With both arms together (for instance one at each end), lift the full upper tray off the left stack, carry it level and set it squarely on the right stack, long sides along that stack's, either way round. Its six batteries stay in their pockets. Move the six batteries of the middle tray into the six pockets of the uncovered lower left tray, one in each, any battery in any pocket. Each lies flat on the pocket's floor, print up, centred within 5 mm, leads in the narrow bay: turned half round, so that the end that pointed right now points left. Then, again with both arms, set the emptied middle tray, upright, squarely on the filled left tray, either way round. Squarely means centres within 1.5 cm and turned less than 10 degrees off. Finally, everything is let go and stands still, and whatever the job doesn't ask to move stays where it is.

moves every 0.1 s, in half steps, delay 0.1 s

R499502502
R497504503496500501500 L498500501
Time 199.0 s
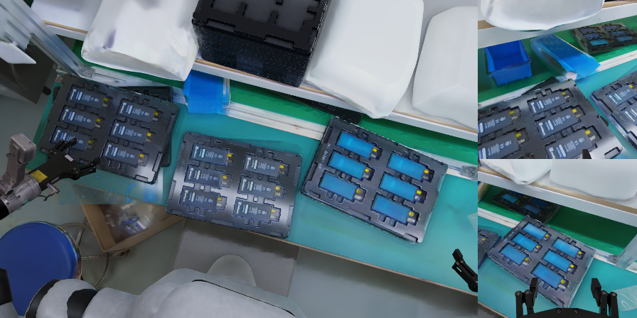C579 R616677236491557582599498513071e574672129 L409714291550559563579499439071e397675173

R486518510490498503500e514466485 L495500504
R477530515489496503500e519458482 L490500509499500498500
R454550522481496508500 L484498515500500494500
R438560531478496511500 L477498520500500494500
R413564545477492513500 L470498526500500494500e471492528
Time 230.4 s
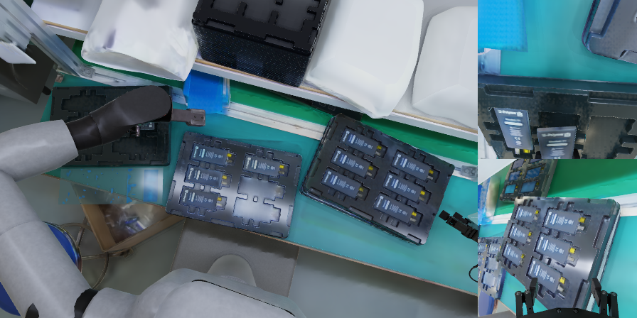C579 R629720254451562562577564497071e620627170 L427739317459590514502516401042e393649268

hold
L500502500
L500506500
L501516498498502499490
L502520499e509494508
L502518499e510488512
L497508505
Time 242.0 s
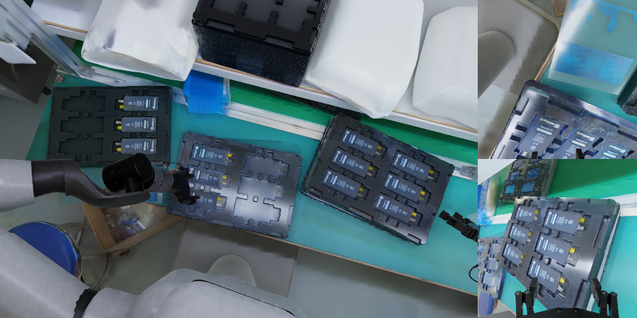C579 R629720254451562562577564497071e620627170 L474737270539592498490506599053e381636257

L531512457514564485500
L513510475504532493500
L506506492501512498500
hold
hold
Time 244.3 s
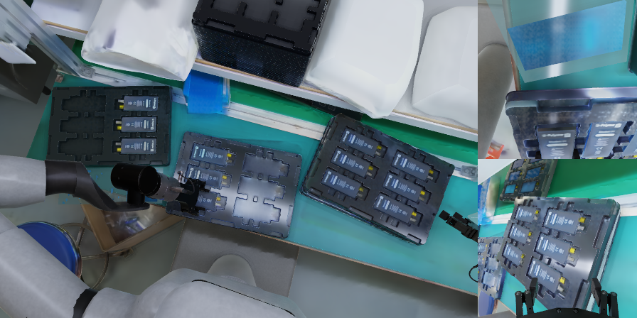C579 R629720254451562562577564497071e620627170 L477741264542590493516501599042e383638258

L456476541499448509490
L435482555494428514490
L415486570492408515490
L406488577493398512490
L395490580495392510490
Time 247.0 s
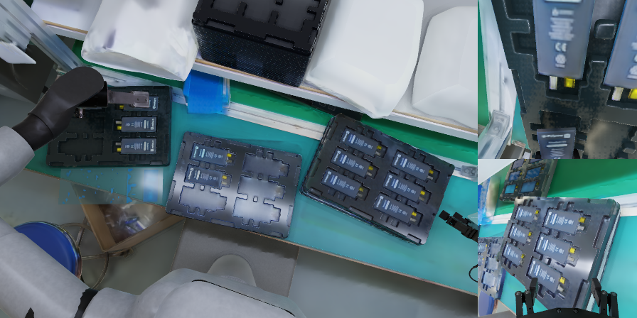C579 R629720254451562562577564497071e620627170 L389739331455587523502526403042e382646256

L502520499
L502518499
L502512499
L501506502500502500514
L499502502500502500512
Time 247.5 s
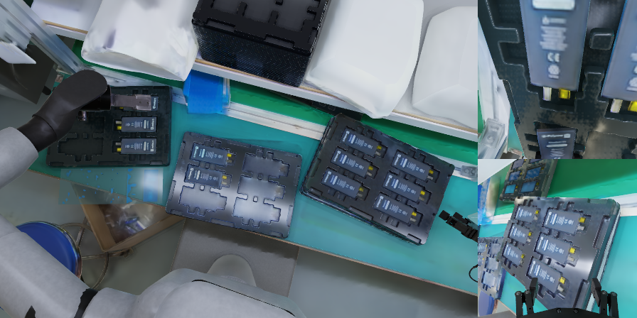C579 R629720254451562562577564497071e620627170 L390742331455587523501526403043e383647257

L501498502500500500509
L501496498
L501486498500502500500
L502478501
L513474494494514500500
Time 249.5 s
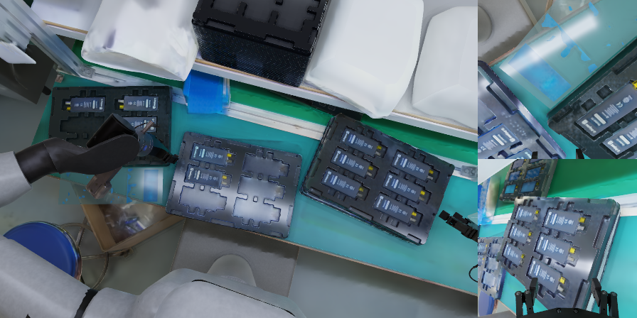C579 R629720254451562562577564497071e620627170 L458735294524597509440508579053e379643252

L610514423512616478500
L608514423517616474500e529510539
L586512432514596479500
L560512448510568484500
L530508476504532493500
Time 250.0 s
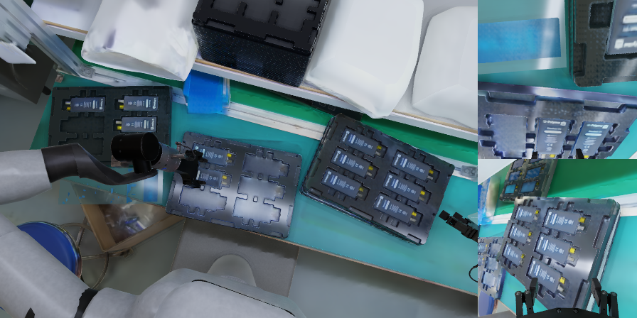C579 R629720254451562562577564497071e620627170 L479738281542591494510501599053e383645258

L512504490501512498500
L503502497
Le504488507
Le504488507
L499498504
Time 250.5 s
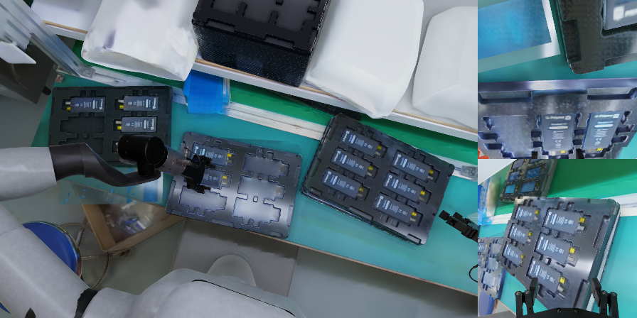C579 R629720254451562562577564497071e620627170 L482739279544590491520500598053e385645261

hold
hold
hold
hold
hold
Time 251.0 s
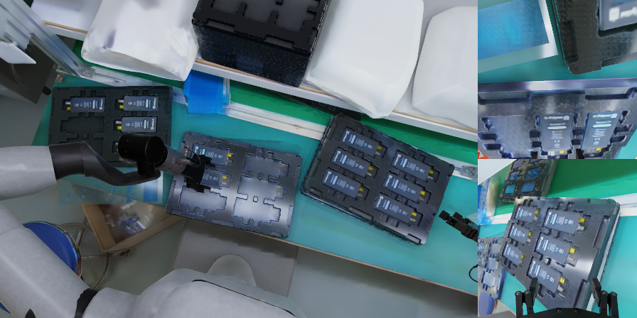C579 R629720254451562562577564497071e620627170 L482739279543590491520500598053e386645261

hold
hold
L500504500
L500510500
L500522500
L499534498e516496518
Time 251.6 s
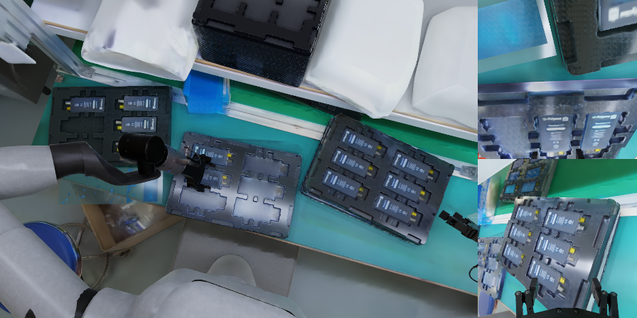C579 R629720254451562562577564497071e620627170 L482740279544590492520499598053e386645262

L499530496e517490520
L498518501
L499506502498500501477
L500502500498500501477
L499502498500500500485
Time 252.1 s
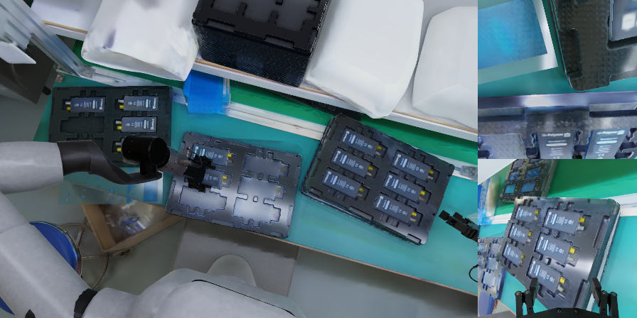C579 R629720254451562562577564497071e620627170 L482744279544590491520500598044e388644264

L499502498500500500488e508482512
L499498498500500500488e508476512
L499492498500502500488
L499482498
L498474499500498500490
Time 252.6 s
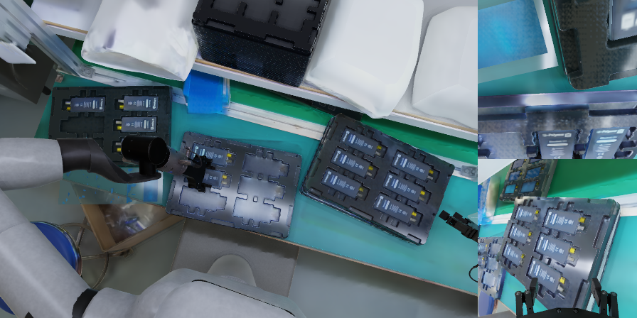C579 R629720254451562562577564497071e620627170 L482743279544589491521500598043e389640265

L485470507499484504490
L474468512498472507490e478478477
L451474523495450512490e467484462
L430480530490432516490
L410484536486412517490
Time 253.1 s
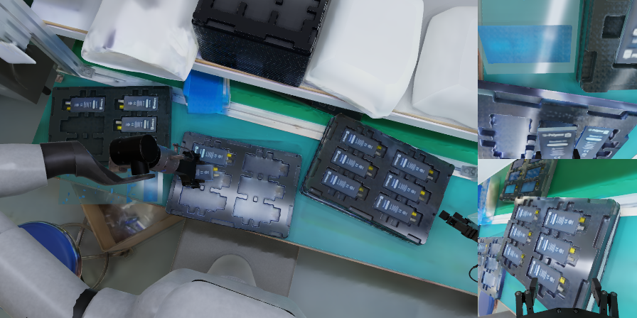C579 R629720254451562562577564497071e620627170 L474737283538592499492504600043e384638260

L399486539485400519490
L391490541488394516490
L388490545490390516490
L384494544491386513490
L383494548495384512490
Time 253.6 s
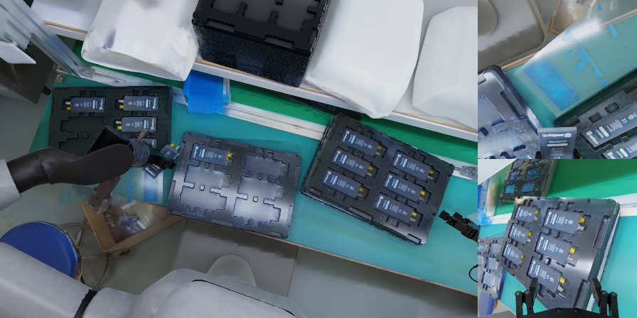C579 R629720254451562562577564497071e620627170 L449735293518597515415508552042e376638247

L382498546497388511490
L387500547499390511490
L387506547502388512490
L389508546503388516490
L392512543507390517490e511524524
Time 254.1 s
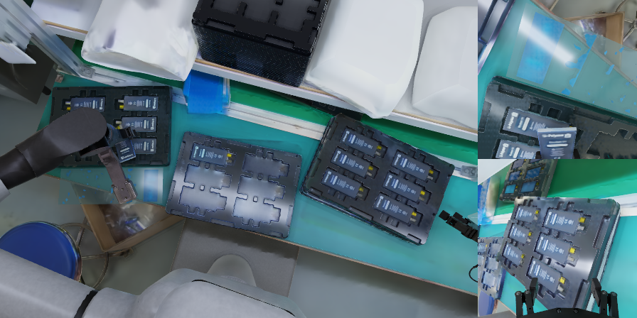C579 R629720254451562562577564497071e620627170 L417735305486598515418497443042e375638245

L392514543510392520490e515532529
L401522530510400520490
L412520533515410521490
L435516526512434519490
L451514519507452517490
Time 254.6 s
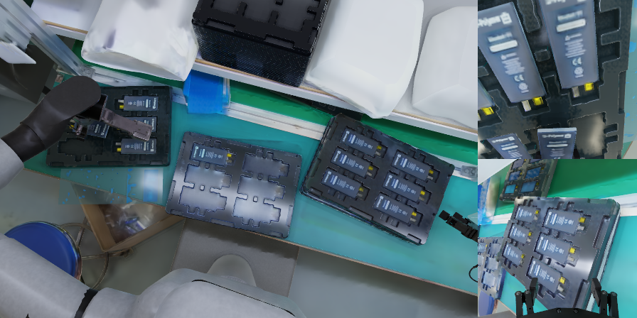C579 R629720254451562562577564497071e620627170 L393738314460592504489499401042e379643252

L472510511503474510490
L485508505499488504490
L496504499
hold
hold
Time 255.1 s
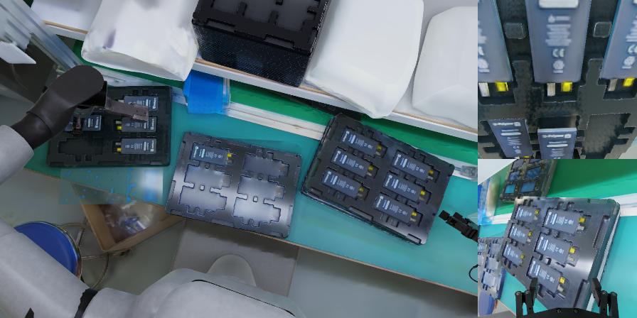C579 R629720254451562562577564497071e620627170 L390740316456590499502500400042e382645256

hold
L501504498
L501508498
L503516497
L503522497
L501518498
L499512498e505490509
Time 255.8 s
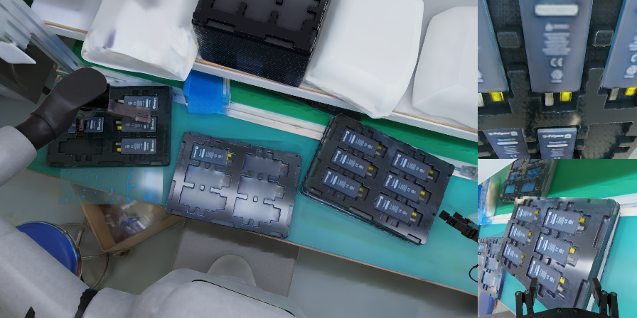C579 R629720254451562562577564497071e620627170 L390743316456590499502499400042e383646257

L498506501502500501514e505484509
L499498504502502501512
L501496504500502500509
L502492501
L502484501
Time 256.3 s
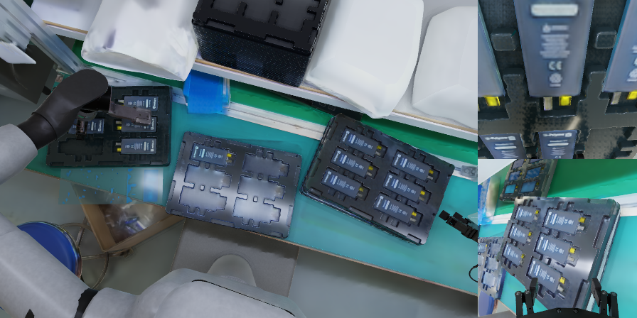C579 R629720254451562562577564497071e620627170 L390744315455590499502500400053e383644258

L502478501502502499500
L514474498496516495500
L525474494491526492500e491472490
L550478491485548486500e491472490
L568482490481568479500
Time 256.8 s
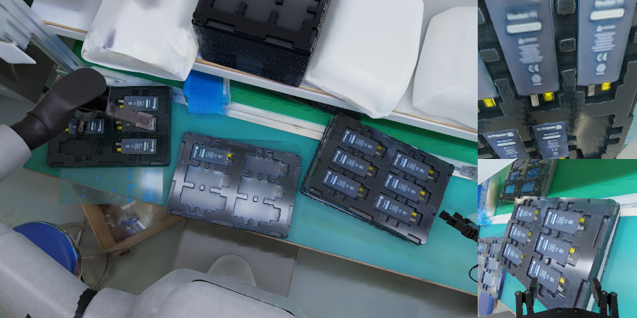C579 R629720254451562562577564497071e620627170 L396739314461592501481493402053e381641256

L589486483478586475500
L602486479477598473500
L610488477479606473500
L610488477484610474500
L609492475491610476500
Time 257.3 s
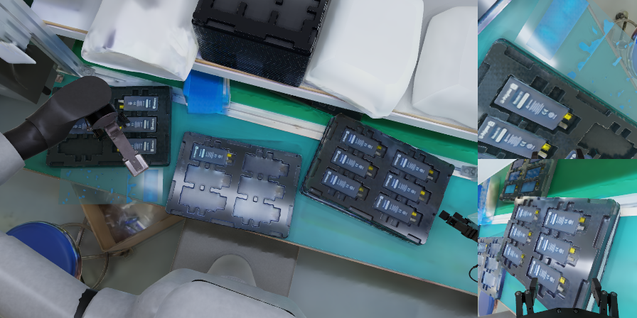C579 R629720254451562562577564497071e620627170 L419736309484599505415489448053e380638254

L611494474494610475500
L615496471497612476500
L613498474501610475500e513522517
L615502471505610475500e516530518
L612508464507610475500
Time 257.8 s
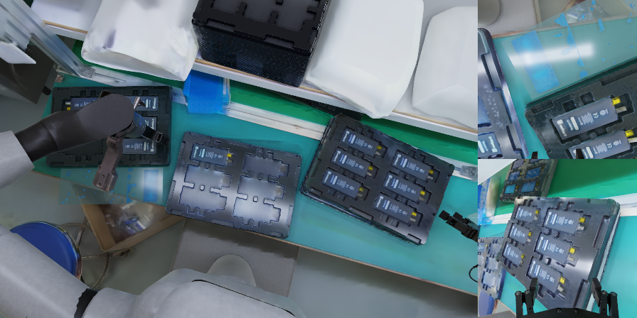C579 R629720254451562562577564497071e620627170 L448735304512599506411508546053e382639257

L617508460511614474500
L625510458516624470500
L626512453522626470500e539502545
L621512453527628471500e544500547
L593512457522606477500e540498542
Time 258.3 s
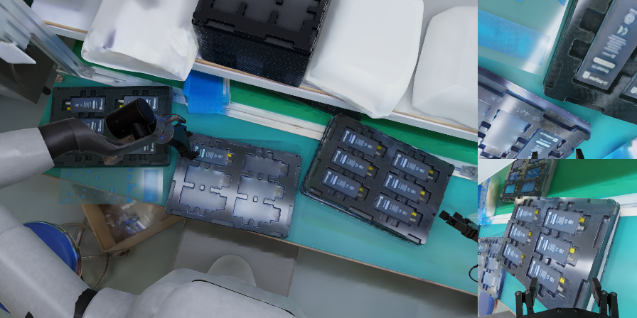C579 R629720254451562562577564497071e620627170 L473737300536593501475509596053e387642263

L563512466514572483500
L529508487506532492500
L511506497501512498500
hold
Le506488506
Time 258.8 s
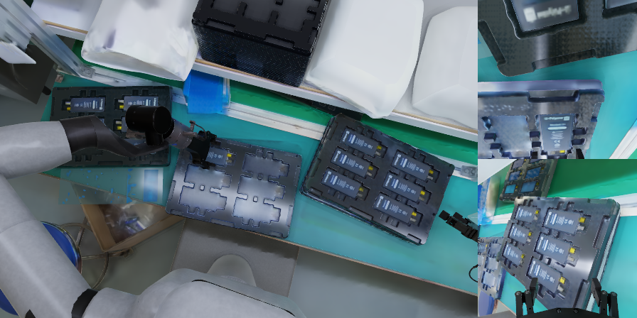C579 R629720254451562562577564497071e620627170 L485739294544589491520500598053e393642269

Le504488505
hold
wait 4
L500504500
L501508502
L501520502
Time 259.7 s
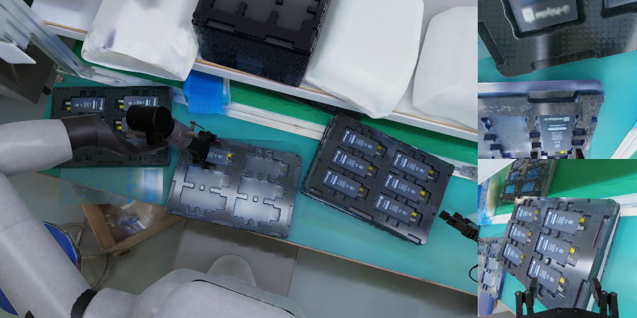C579 R629720254451562562577564497071e620627170 L485739294544589491520500598053e394641270

L500532500502498499500
L499528498e514492512
L498520494e517484514
L499506502501502502477
L499502502501500502477
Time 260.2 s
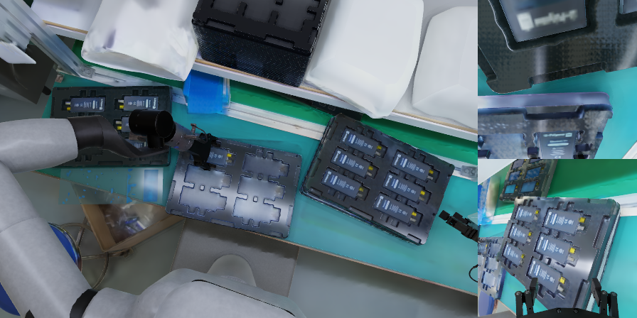C579 R629720254451562562577564497071e620627170 L485744294544589492519500598049e396640272

L501500502500500500485
L500500500500500500488
L500496500500500500488e506484506
L500492500500500500488e506480506
L498482501
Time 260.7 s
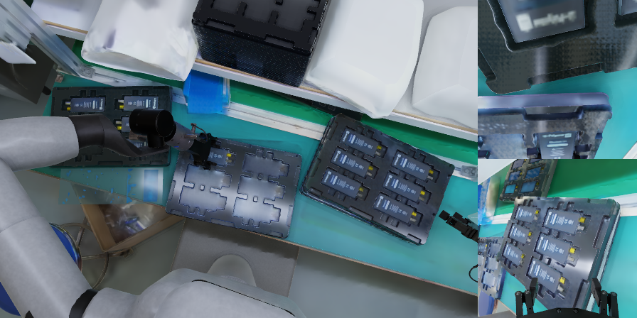C579 R629720254451562562577564497071e620627170 L485744295543590492519500598042e396638272

L500474500500498500490
L485470500499484502490
L473466502498472507490
L449472505493450511490
L435478505490432514490
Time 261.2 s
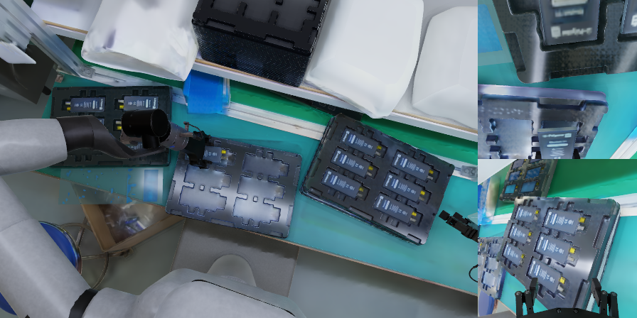C579 R629720254451562562577564497071e620627170 L480738295540591497503502600042e392636269

L409484505486412517490
L399486504486402517490
L390488504488396514490
L389490505489392512490
L384494504491388511490
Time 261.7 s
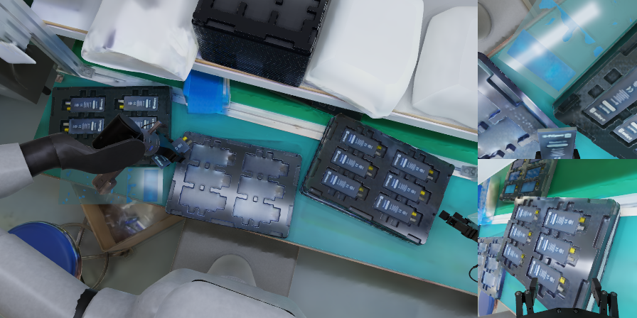C579 R629720254451562562577564497071e620627170 L454734297520597514420508560042e379637253

L382496505493386511490
L386500503497388509490
L388502503497390511490
L387508501499390511490
L385512506502390514490
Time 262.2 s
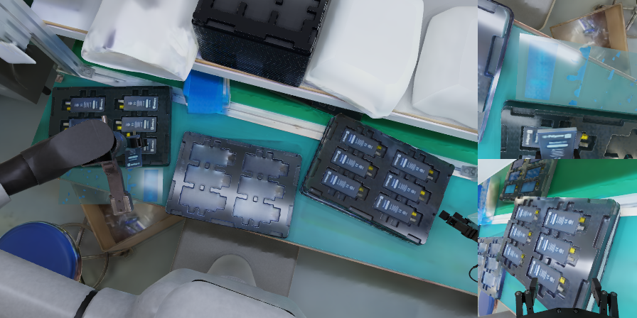C579 R629720254451562562577564497071e620627170 L427734299495598518404501471042e374637243

L384514502505390517490
L386516503510390520490e504516505
L398518502513400521490e506520513
L409522496513410521490
L432518496510434518490
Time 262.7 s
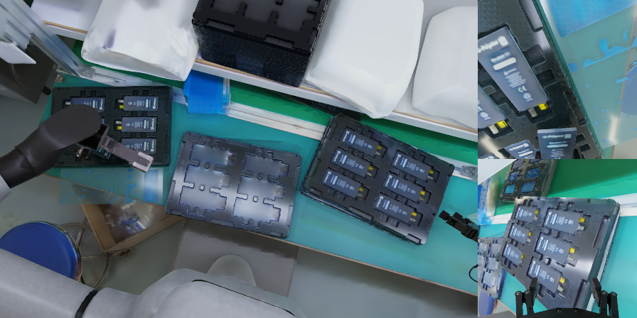C579 R629720254451562562577564497071e620627170 L397738300463593506478498402042e374639244

L450512501507452515490
L473508500502472508490
L487506500499488504490
L496504499
hold
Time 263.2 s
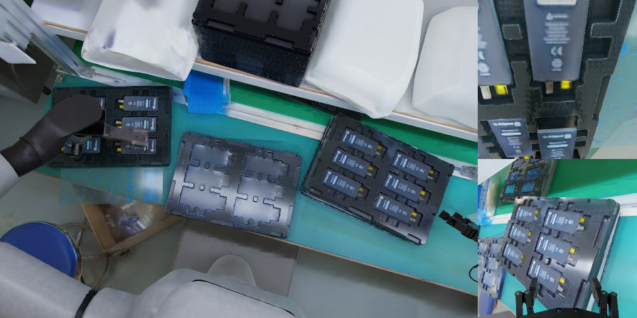C579 R629720254451562562577564497071e620627170 L390740300456590499501500400043e376641247

hold
hold
L501504498
L501508498
L503516497
L503522497
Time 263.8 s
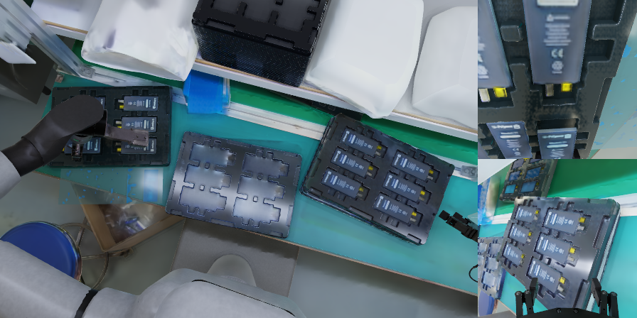C579 R629720254451562562577564497071e620627170 L390741300455590499502500400043e377642248

L501518498
L499512498
L500506500500500500514
L500504500500500500512
L500496500502500499509
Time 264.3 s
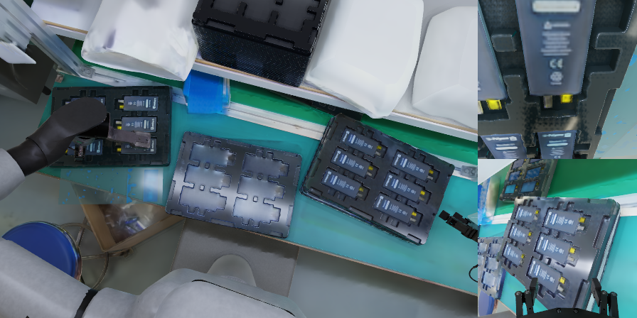C579 R629720254451562562577564497071e620627170 L390744300455589499501500400048e377643249

L500490500
L500478500e497482497
L501468502e496480495
L500470506
L499480504
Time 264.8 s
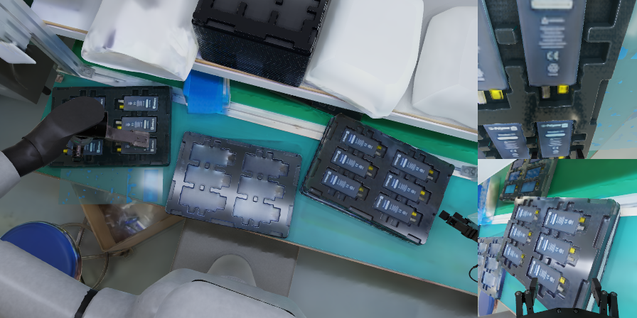C579 R629720254451562562577564497071e620627170 L390739300455590500501500400053e377640248

L500490500
L500496500
hold
hold
R494498502 L504498499499502498500
R490494501 L508496498501504498500
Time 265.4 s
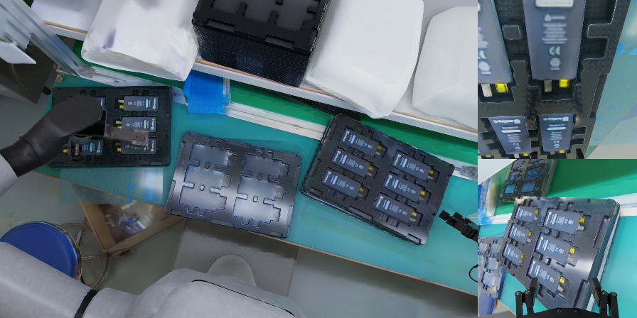C579 R629720254451562562577564497071e620625170 L391738300456590500501500400053e375639246

R466488504505500496500 L527494494509502487506
R444484507508500493500 L545492490516500478506
R407480505512498490500 L569490481526492469509
R385476508517498487500 L588490473532488461507
R367476509517498487500 L595490469534484454509
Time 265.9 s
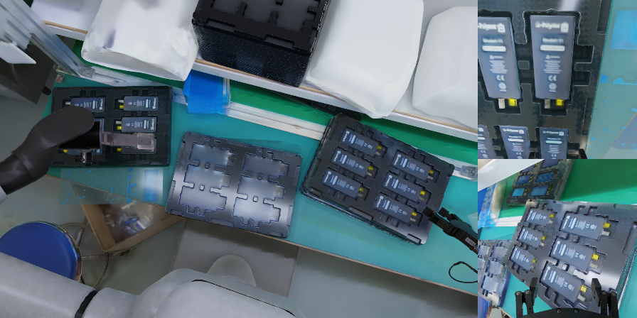C579 R613716257456559568582557503071e618615171 L405737297477596516507517402063e372637237

R361478511517500487500 L597490468535480450506
R357482512519500486500 L596492466532474448505
R355486513519500486500 L598496466529470445500
R356498515519500486500 L599496468526464440500
R354510513519500488500 L598498466522460435500
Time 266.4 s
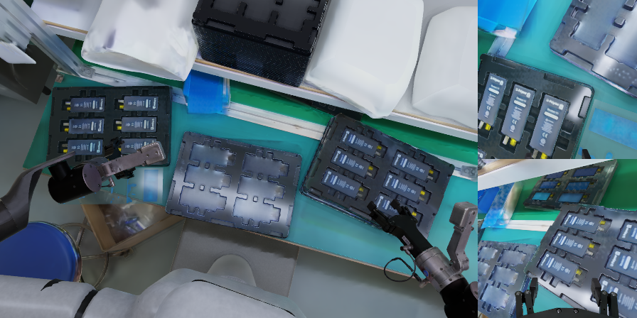C579 R583713261465554577590543510071e616611171 L429735291513590541539533414069e369633224

R354532513517502488500 L598500464514458429500e501490510
R356548515518502490500 L597504460508458424500e506502546
R358560516519502492500 L590510458500462425500
R364566514516504491500 L585514457494466426500
R392568510510506493500 L564512470493474444500
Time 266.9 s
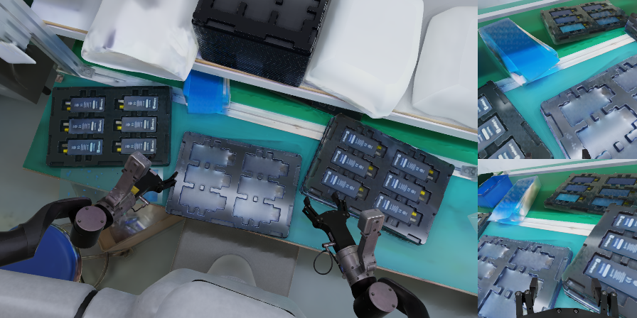C579 R546725265474544586596525516071e616650167 L457733285549559564582494443069e370635231

R414562507510504497500 L548512473491482457500
R451546504e449580482 L525508486494490475500
R475532501e468542485 L510508491495496489500
R494514500 L503504495
R498504499
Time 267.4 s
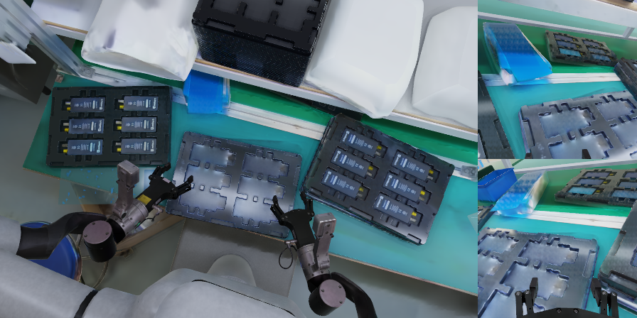C579 R534735266476540588596523516071e606674163 L463734281555551566583474451069e373642241

hold
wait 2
R496504501501500498500 L500506500
R494508502 L500510500
R496526501 L500526500
R497538503 L500538500
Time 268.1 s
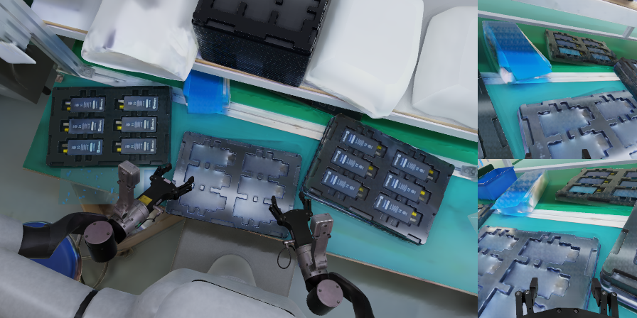C579 R533737266477540589596521516071e605676163 L463736281555551566583473451069e374644243

R497538503 L500540500
R498532501 L500536500e508528506
R496518501 L502522499e503520497
R492506502 L505510494
R489500503 L513502496
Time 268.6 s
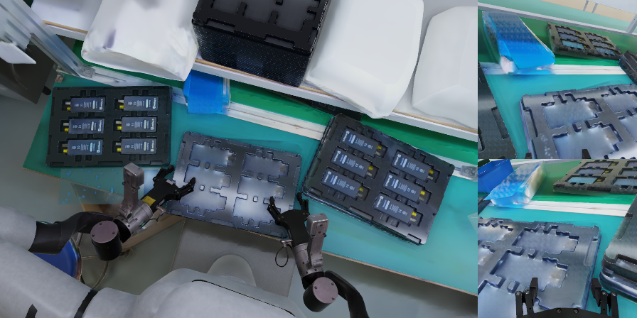C579 R532743267477540589596521516071e602679163 L464743281555551566583473452069e377649246

R487502504 L516500497
R489502503 L516498497
R486500502 L516498497
R487498500 L515496495
R487496498 L515494495
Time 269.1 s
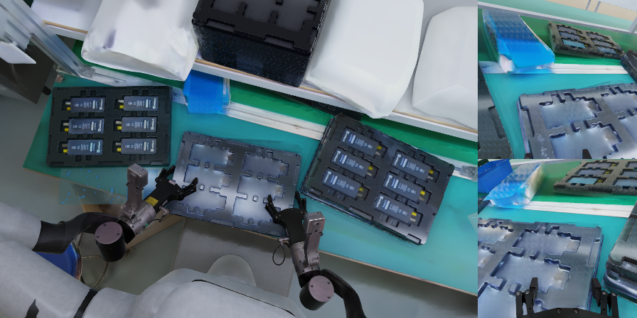C579 R532743267478540589597520515071e601680163 L465743281553552567584474453071e377650247

R487482498 L515480493
R487468498 L513466494
R487454500 L514448498
R489448499e506486486 L516442499
R491450499e506486486 L516444499503504497500
